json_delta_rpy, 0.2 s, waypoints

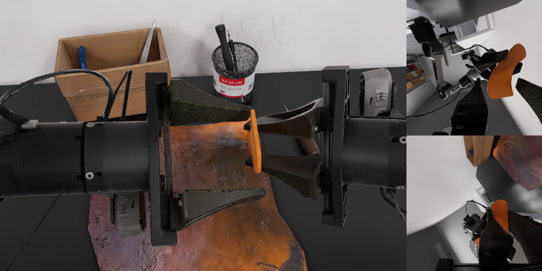R 255 -28 281, 36 88 -31, -55 -7 -83, 30. L 225 -5 310, 9 -99 -14, 95 5 31, 67. Camera 40 30 575, 61 -1 -79, -4 -100 -2

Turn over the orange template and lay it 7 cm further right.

{"right": {"position": {"x": -4.1, "y": 1.7, "z": 0.9}, "rotation": {"roll": 0.7, "pitch": 0.8, "yaw": 0.9}, "grip": 0.00}, "left": {"grip": 0.68}}
